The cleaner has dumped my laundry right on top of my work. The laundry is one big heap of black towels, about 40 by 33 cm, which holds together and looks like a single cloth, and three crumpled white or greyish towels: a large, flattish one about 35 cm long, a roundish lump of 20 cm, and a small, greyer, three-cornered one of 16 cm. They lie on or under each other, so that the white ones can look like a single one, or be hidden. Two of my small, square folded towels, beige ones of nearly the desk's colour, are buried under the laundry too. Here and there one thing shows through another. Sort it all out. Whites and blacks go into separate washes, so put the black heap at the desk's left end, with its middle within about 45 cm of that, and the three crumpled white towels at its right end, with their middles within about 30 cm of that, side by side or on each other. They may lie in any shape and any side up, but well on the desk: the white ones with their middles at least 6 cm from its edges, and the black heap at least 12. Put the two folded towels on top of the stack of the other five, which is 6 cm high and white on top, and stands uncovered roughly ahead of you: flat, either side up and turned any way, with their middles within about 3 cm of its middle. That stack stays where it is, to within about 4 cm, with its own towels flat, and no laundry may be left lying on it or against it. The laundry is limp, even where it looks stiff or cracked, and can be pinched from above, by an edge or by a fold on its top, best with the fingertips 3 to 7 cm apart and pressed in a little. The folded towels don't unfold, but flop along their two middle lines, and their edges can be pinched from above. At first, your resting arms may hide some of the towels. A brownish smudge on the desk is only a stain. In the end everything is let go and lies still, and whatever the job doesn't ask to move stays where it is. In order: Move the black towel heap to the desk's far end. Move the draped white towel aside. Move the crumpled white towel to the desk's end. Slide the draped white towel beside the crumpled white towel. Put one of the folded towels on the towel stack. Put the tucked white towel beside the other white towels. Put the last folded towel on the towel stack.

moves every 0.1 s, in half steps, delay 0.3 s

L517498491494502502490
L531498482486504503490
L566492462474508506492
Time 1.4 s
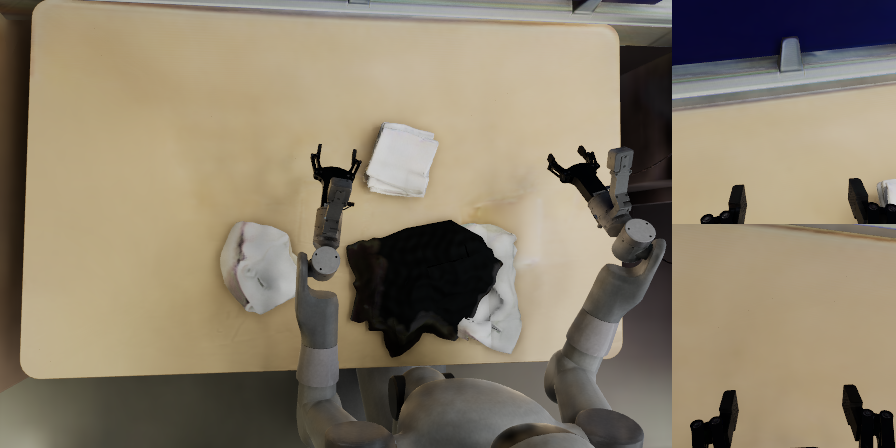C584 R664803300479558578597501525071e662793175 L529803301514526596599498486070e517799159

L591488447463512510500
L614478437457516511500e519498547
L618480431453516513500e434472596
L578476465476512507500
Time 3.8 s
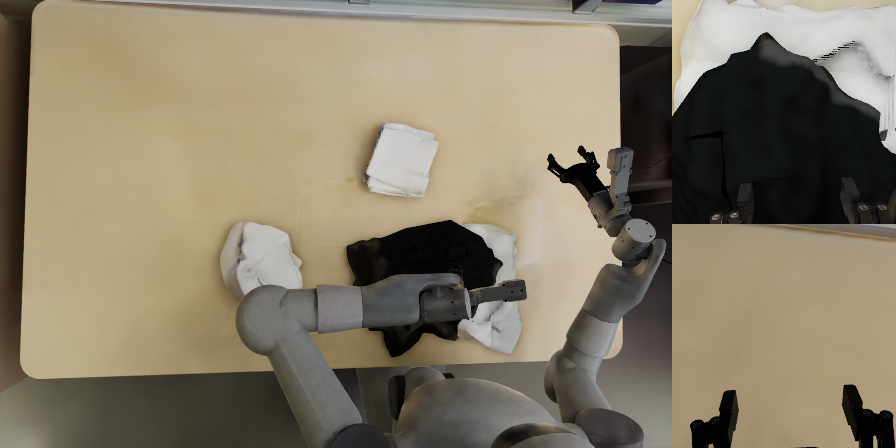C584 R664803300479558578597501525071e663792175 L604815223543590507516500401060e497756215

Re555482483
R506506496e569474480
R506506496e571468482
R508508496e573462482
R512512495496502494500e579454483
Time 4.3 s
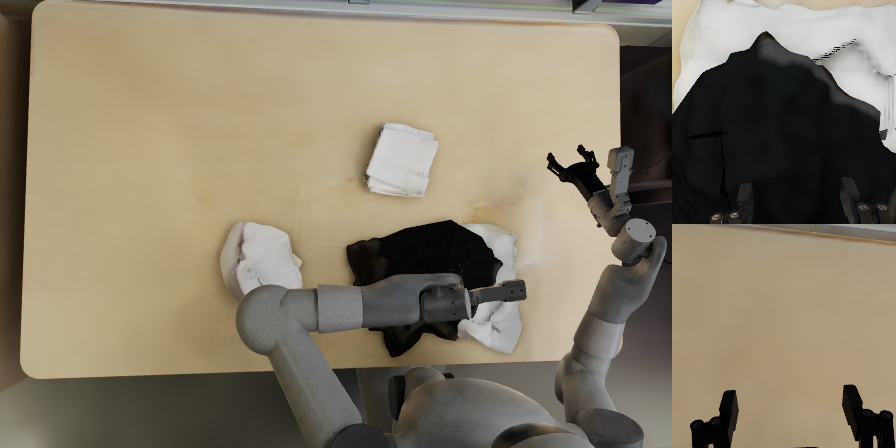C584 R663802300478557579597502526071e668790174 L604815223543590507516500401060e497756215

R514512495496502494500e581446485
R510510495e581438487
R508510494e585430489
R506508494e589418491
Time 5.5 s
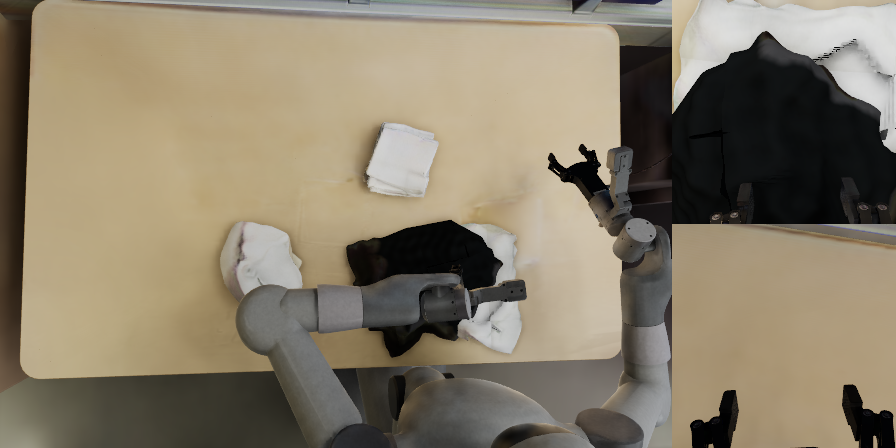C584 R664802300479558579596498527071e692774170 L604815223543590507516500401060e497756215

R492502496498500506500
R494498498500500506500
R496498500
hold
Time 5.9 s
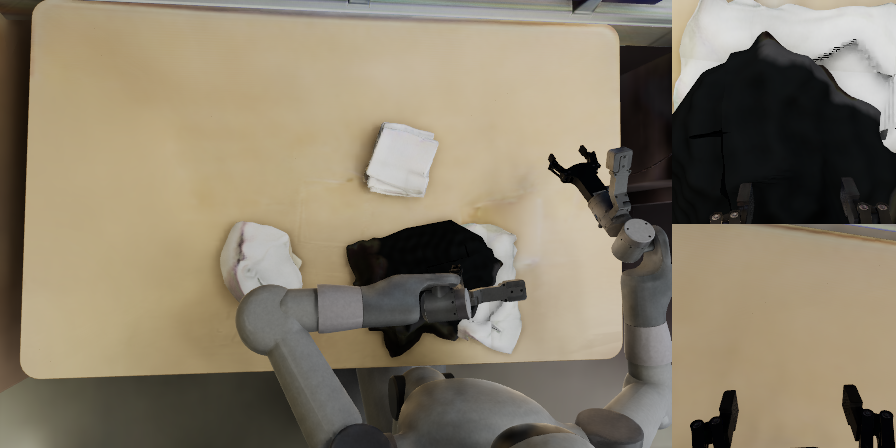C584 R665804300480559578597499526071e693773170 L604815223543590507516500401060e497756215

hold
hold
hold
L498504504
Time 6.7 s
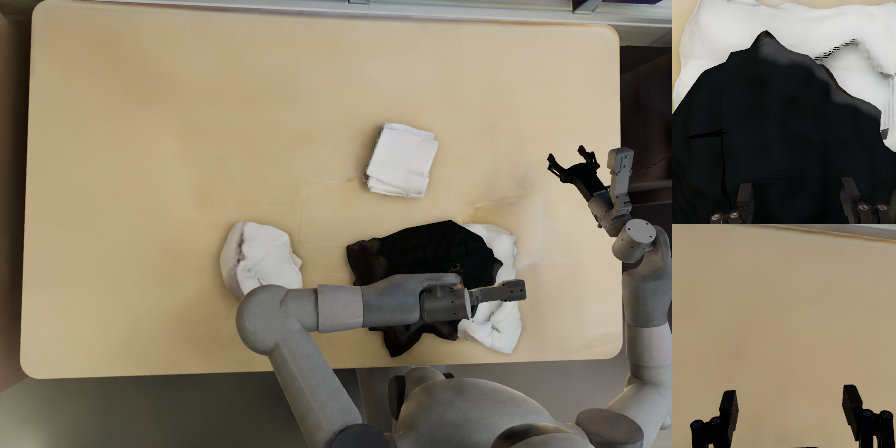C584 R664803300479558579597501526071e694772170 L604816223543590507516500401060e497755215

L487508513
L494510506
L498514502e502476508
L500516500e503470512
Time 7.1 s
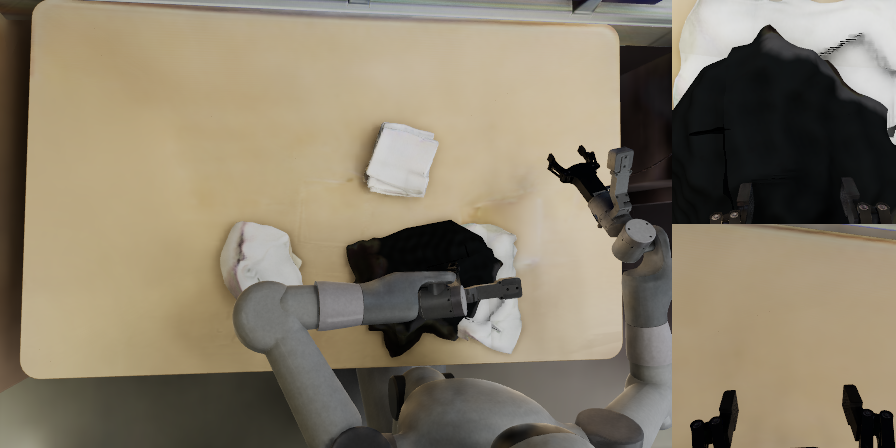C584 R664803300479558579597501526071e694772170 L603818224543590507516500401060e497749217

L498514502
L500514500
L500514500
L500514498e504486506
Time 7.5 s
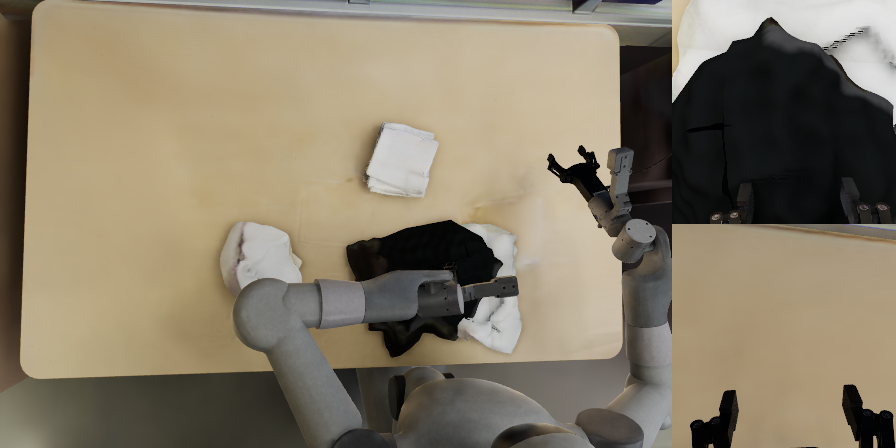C584 R664803300479558579597501526071e694772170 L602821224543590507516500401060e497746218

L502514498e506484506
L500514502
L498516500
L500500500
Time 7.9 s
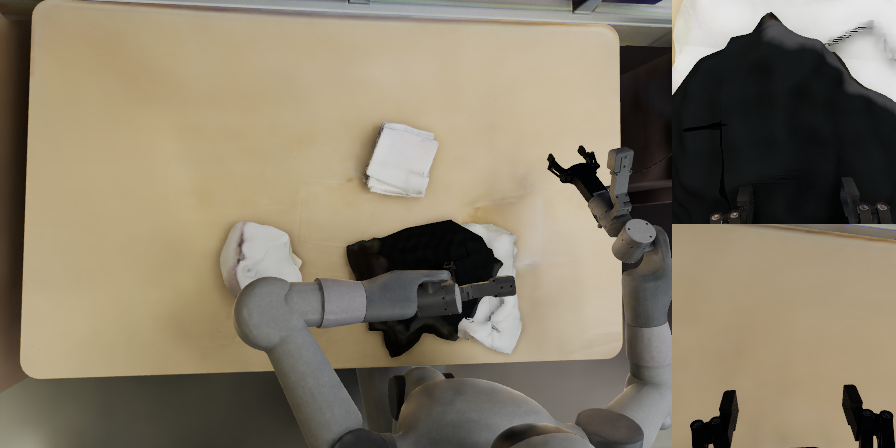C584 R664803300479558579597501526071e694772170 L602824224543590507516500401060e497745219

L500500500
hold
hold
L502506500
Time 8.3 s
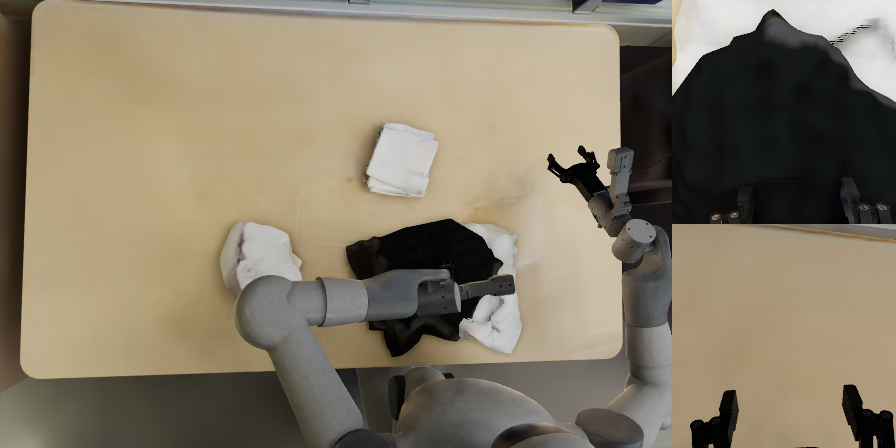C584 R664803300479558579597501526071e694772170 L602825225543590508516501401060e498744219

L502512500
L500512498500500500460
L498510496500500500460
L498510494500500500460
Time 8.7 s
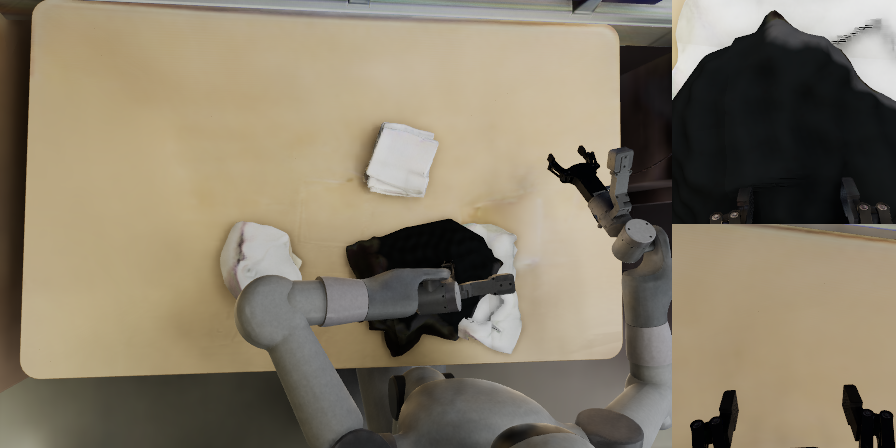C584 R664803300479558579597501526071e694772170 L603825225543590508516501401060e498744220

L496510500500500500468
L496510502500500500471e502492504
L494508502500498502471e502492504
L492500504502498504472
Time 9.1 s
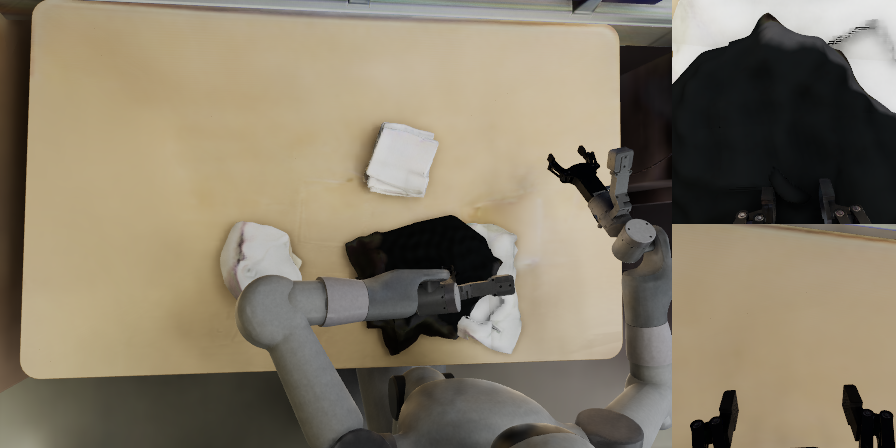C584 R664803300479558579597501526071e694772170 L603826225544590508516501401030e498745220

L492490502
L494466502
L500444502500500498474
L504458506502500498477
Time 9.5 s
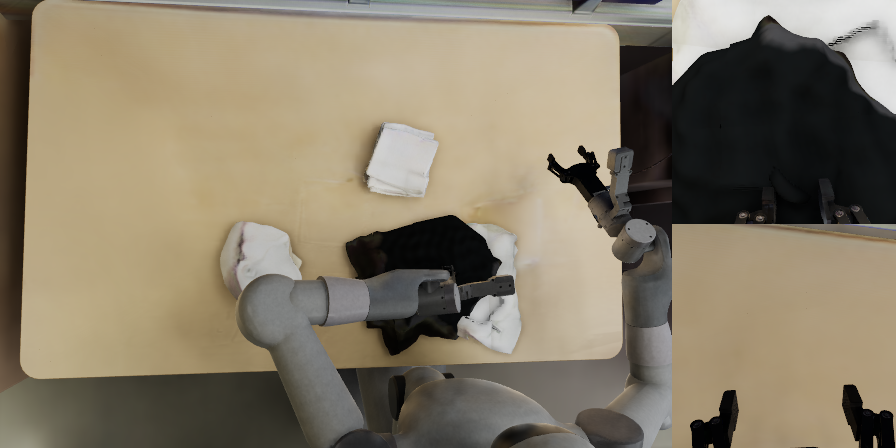C584 R664803300479558579597501526071e694772170 L603826224543590508516501401028e499743220

L502482508502500498478
L502496502500500500482
L502498500500500500495
L502498502
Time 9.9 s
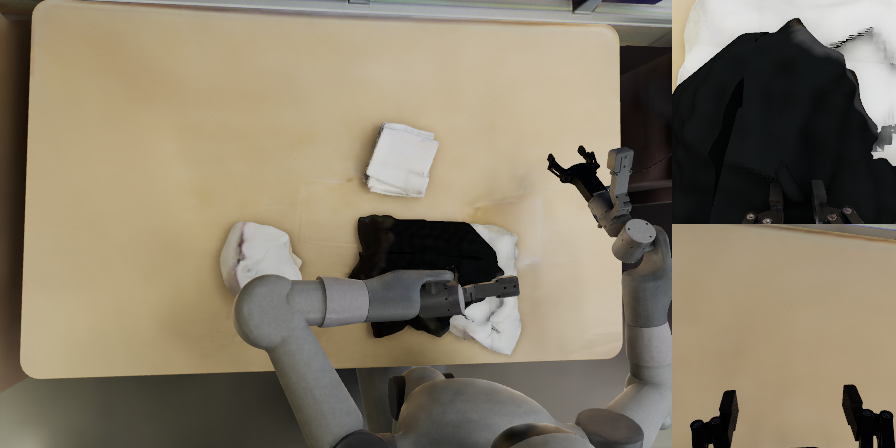C584 R664803300479558579597501526071e694772170 L602819225543590508516501401012e498741220

hold
L500500500
hold
hold
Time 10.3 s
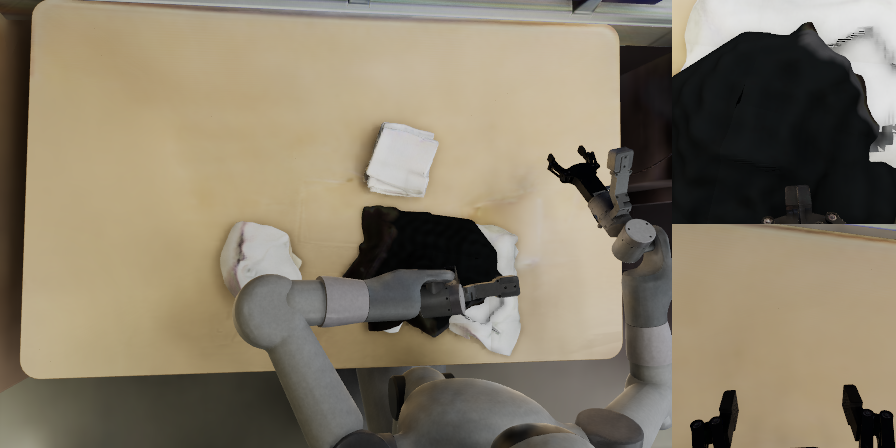C584 R664803300479558579597501526071e694772170 L602819225543590508516501401000e498740220

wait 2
L504496502500500500540
L508490502500500500540
L510488505500500500540
L508490504500500500534e512476509
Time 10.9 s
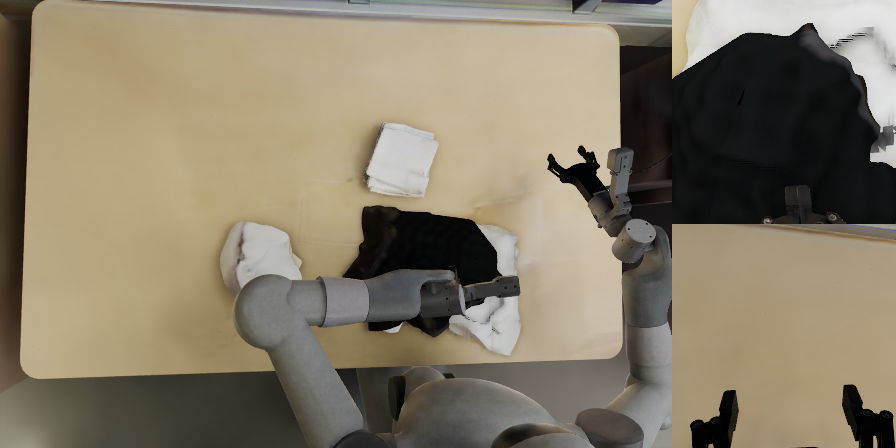C584 R664803300479558579597501526071e694772170 L602819225543590508516501401004e498740220

L504494504500500500521e508478508
L498500504502500502511
hold
hold
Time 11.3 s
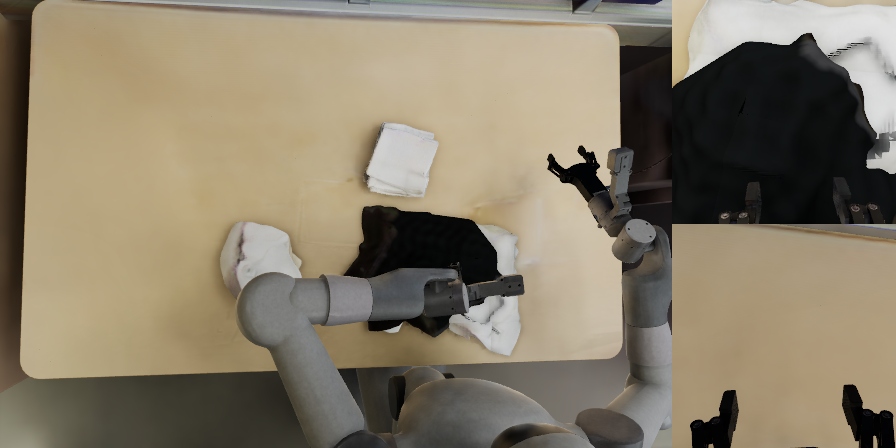C584 R664803300479558579597501526071e694772170 L604817225543590508516501401054e499739221

L500508498
L500512498
L500516498
L500518498
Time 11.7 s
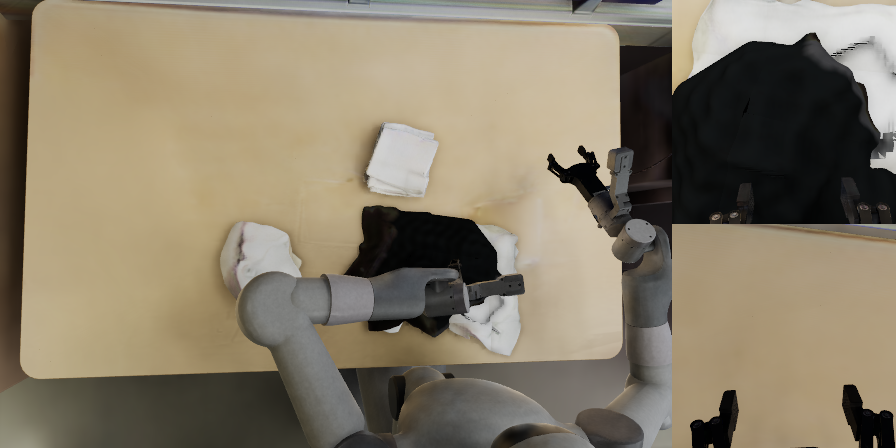C584 R664803300479558579597501526071e694772170 L604817226543590508517501401061e499738221

L500518498
L500516498e506494502
L500510498e506490504
L498510502
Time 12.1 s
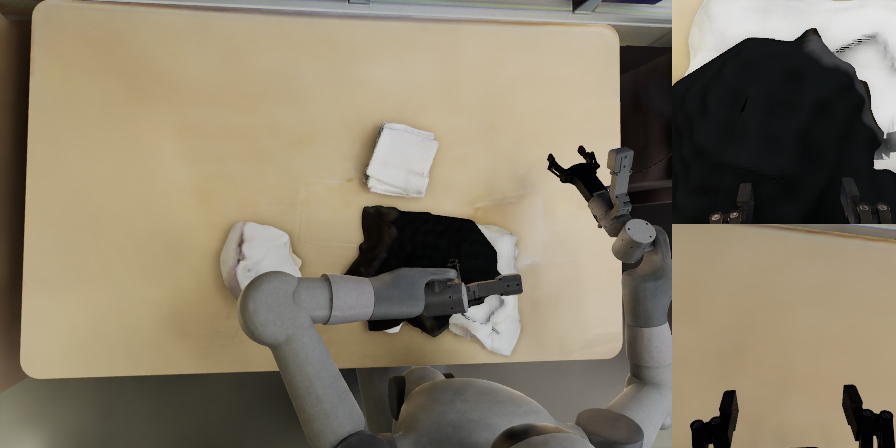C584 R664803300479558579597501526071e694772170 L604820226543590508517501401061e500738222

L500512502
L500516500
L500516498
L500516498
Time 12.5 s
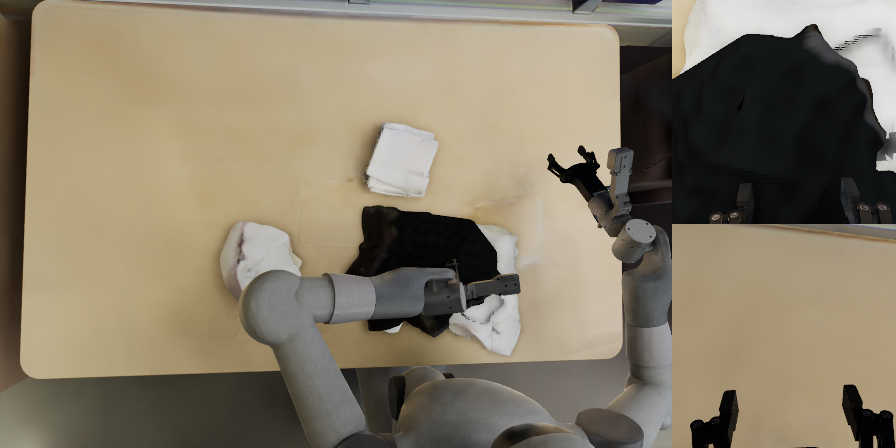C584 R664803300479558579597501526071e694772170 L604822226543590508517501401061e501738222

L500516498
L500516498
L500516498
L500518498
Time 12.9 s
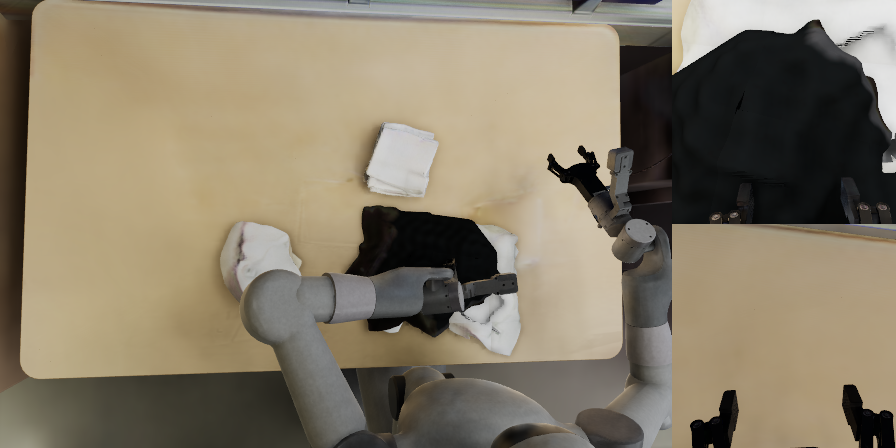C584 R664803300479558579597501526071e694772170 L604825226543590508517501401061e501739222

L500500500
L500500500500500500500
hold
hold
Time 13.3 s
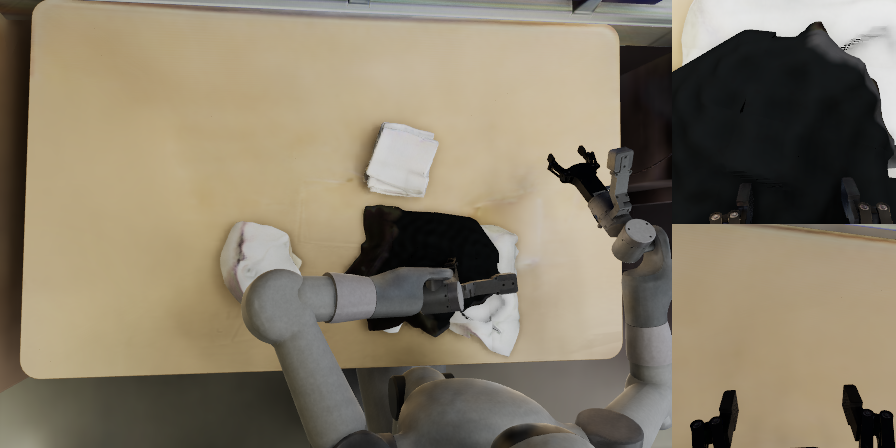C584 R664803300479558579597501526071e694772170 L605826226544589509516502401061e502740222

L498508498
L498512498
L498512498
L496510498
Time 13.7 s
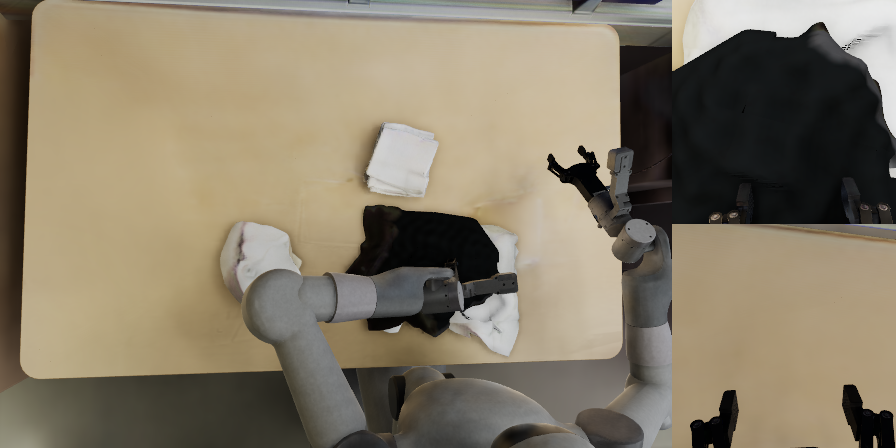C584 R664803300479558579597501526071e694772170 L605826226544589509516502401061e502740222

L494510498
L494510498
L494510496
L494510496
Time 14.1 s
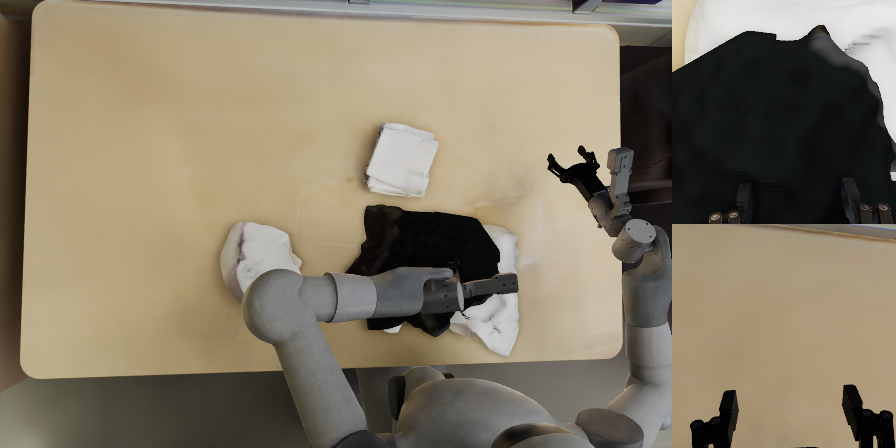C584 R664803300479558579597501526071e694772170 L606826226545589509516502401061e502740222

L494510498
L494510498
L494510498502498502500
L494512498506496504500
L494512496506496504500
L494512496506496504500
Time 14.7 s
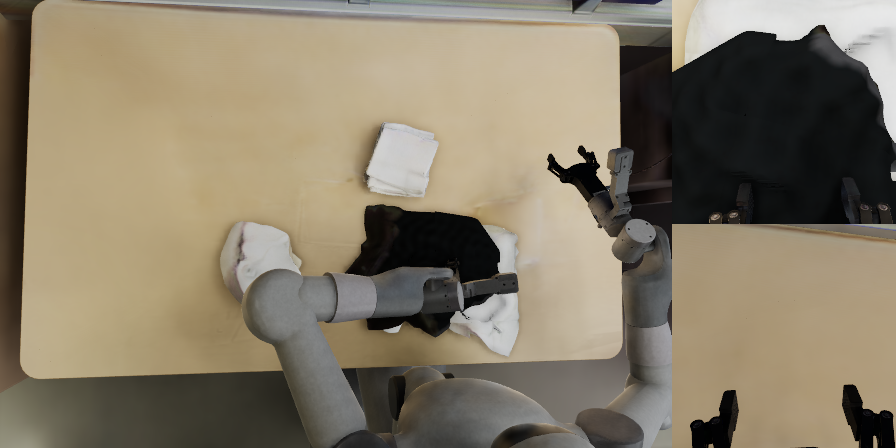C584 R664803300479558579597501526071e694772170 L606826227545589510516503401061e502741222

L494512496506496504500
L494512496506496504500
L494512496506496502500
L494512496506496502500
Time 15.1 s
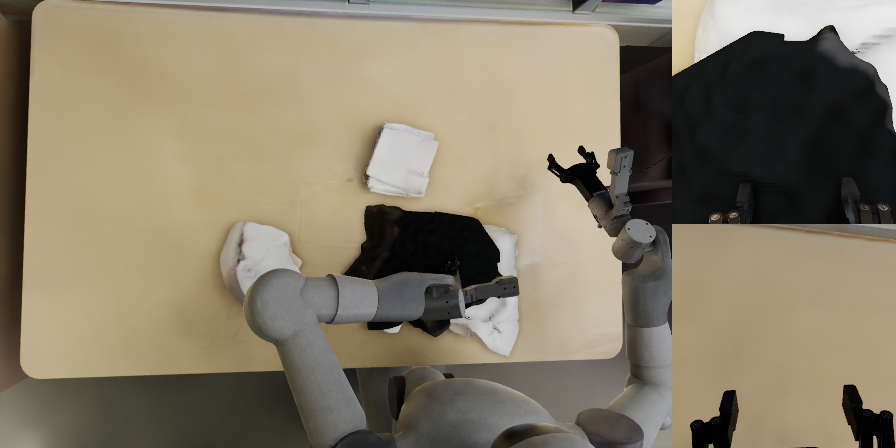C584 R664803300479558579597501526071e694772170 L606827227544589516519508402061e503742222

L494512496506496504500
L494512496506496504500
L494512494506496504500
L494512494504496504500
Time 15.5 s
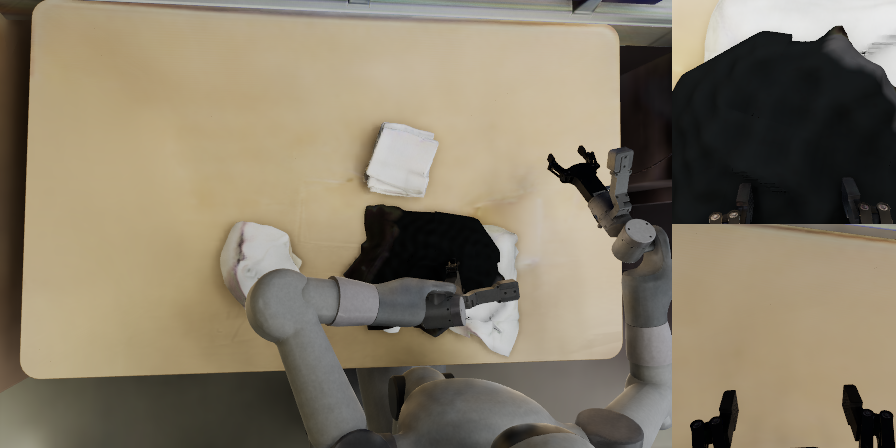C584 R664803300479558579597501526071e694772170 L606827227543588522522514403061e503744222

L494512494504496504500
L500500500500500500500
L500500500500500500500
hold
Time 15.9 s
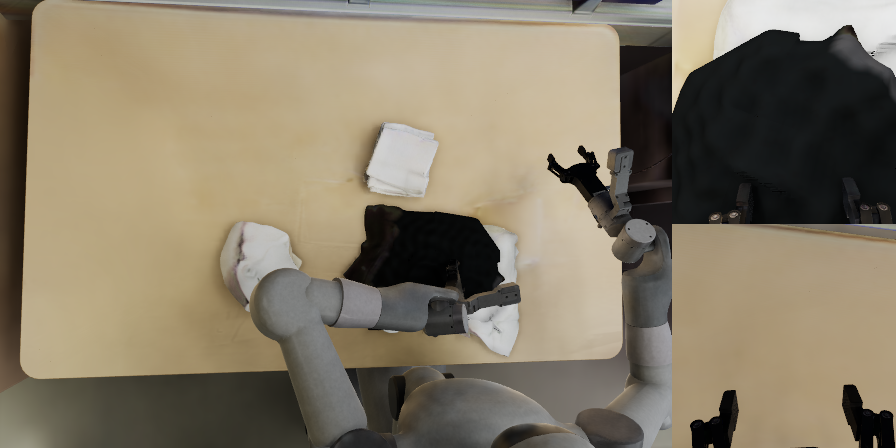C584 R664803300479558579597501526071e694772170 L606827227541587528524519405061e505746222

hold
hold
hold
L500504500
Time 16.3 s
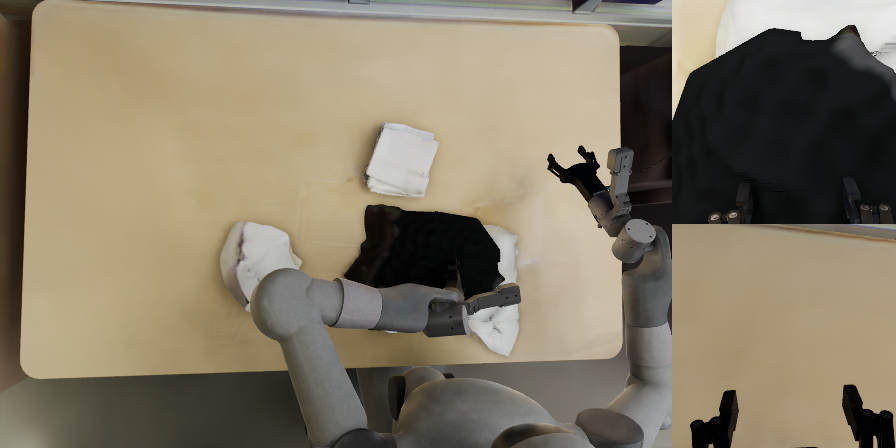C584 R664803300479558579597501526071e694772170 L606827227541587529525520405062e505747222

L500508500
L498510500
L496512500
L494514502500500502460
L494514502498500502460
L490518497498500504460
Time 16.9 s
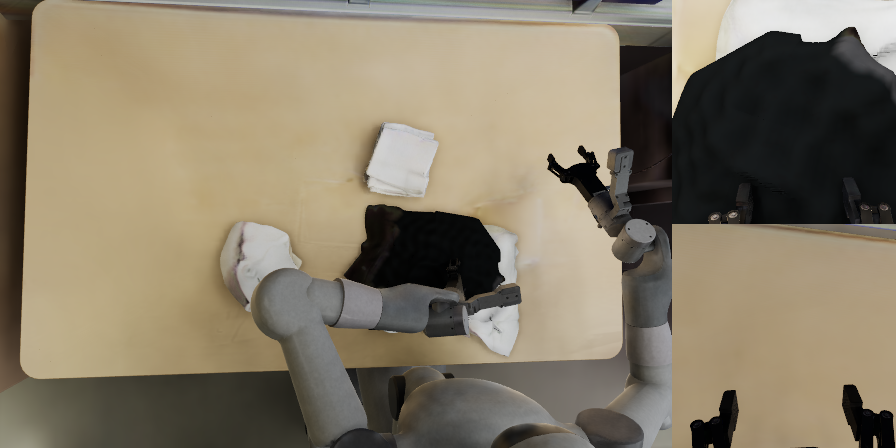C584 R664803300479558579597501526071e694772170 L607828227541586529525520405062e505747222

L486520495498498506466
L484520499498498506478
L484516501498500504485
L484516501498500504485
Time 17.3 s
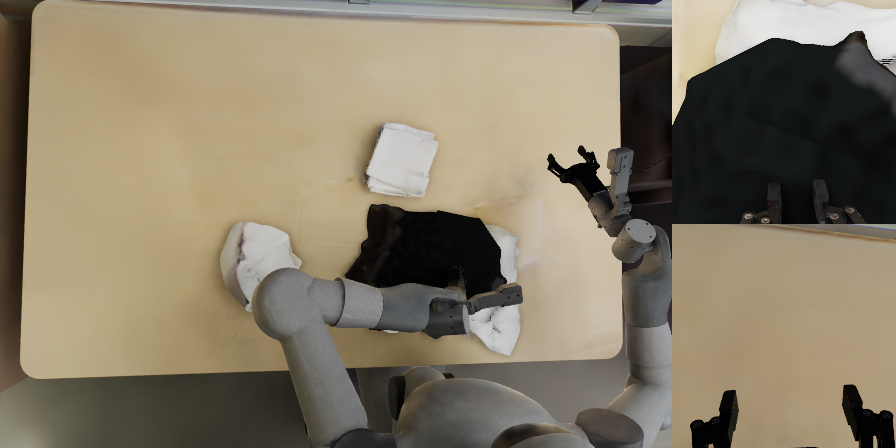C584 R664803300479558579597501526071e694772170 L608827228543586529525520405019e506747222

L484516501500498506485
L484516501500498506490
L484516501
L484516501
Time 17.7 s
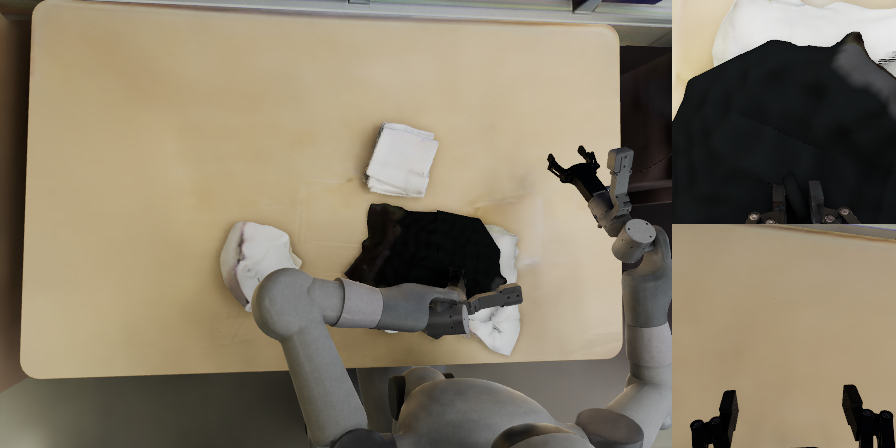C584 R664803300479558579597501526071e694772170 L609828227543586529525519405016e506747222

L484516501
L484516501
L484516501
L484516501496490502490
L484516501490482499490
L484516501488478499490
L484516501488478499490
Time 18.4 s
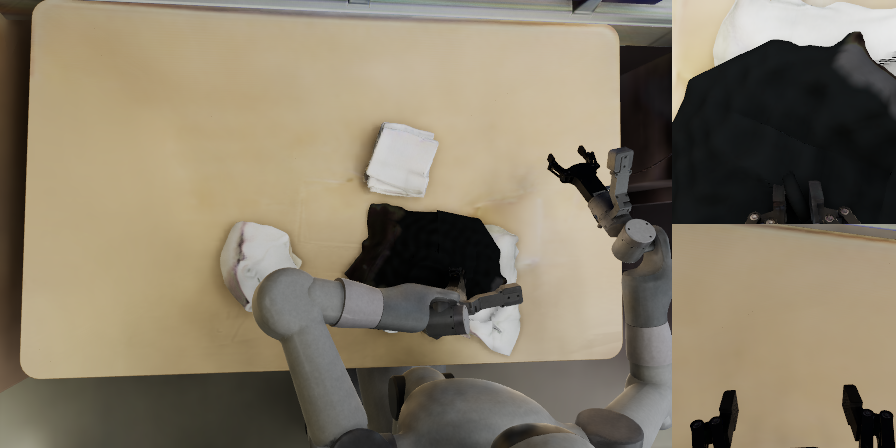C584 R664803300479558579597501526071e694772170 L609828227543585529526519405015e506748222

L484516501492486500490
L484516501496494502490
L482516501
L482516501498498506490
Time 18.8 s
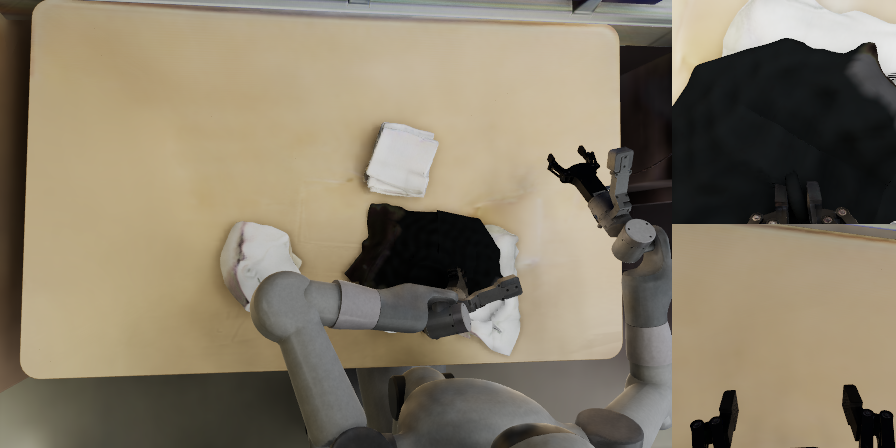C584 R664803300479558579597501526071e694772170 L609828227543586529538512408013e505751220

L484516501498498506490
L484516501498498506490
L484516501
L484516501
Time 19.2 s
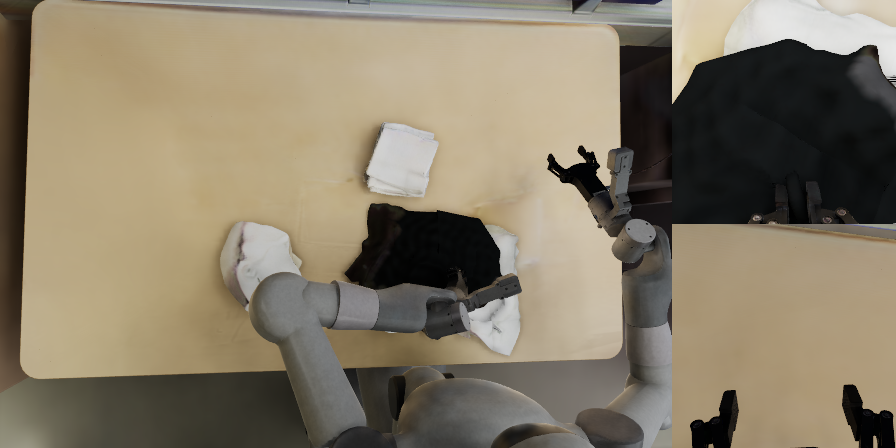C584 R664803300479558579597501526071e694772170 L609828228543585529539511409012e504752220

L484516501
L484516501
L484516501
L484516501
L484510501
L484502501
L484488501
L488472501
